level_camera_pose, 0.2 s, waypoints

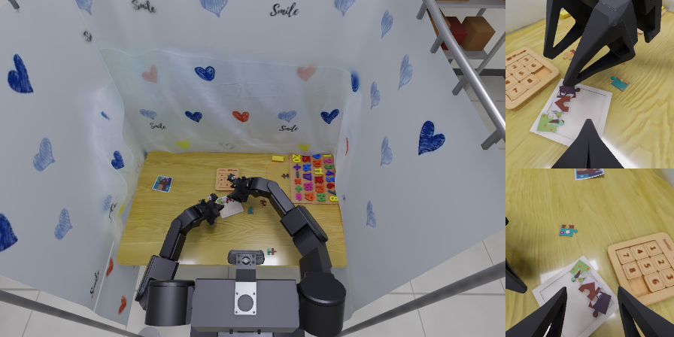R -89 1195 682, -72 65 22, 27 -2 96, 51. L -127 1207 610, 68 50 54, 63 -2 -77, 0. Camera 1288, 1 83 56, 100 -1 0
R478799421428565522527498596051 L468802402568550554563498423000

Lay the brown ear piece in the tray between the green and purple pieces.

R480800420427565522528499596052 L467796402568547556563500423000
